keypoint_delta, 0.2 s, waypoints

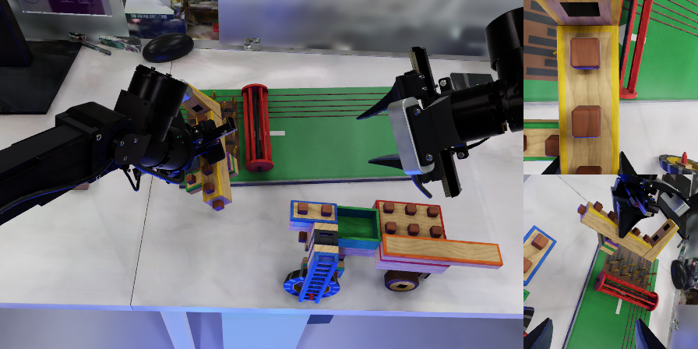R 159 425 357, -76 62 19, -31 -60 74, 51. L -50 568 428, 44 76 48, 83 -55 10, 31. Camera 700, 4 82 57, 100 -5 0

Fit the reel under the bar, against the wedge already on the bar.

R512490502475477525472437491 L494477496524459505586435512
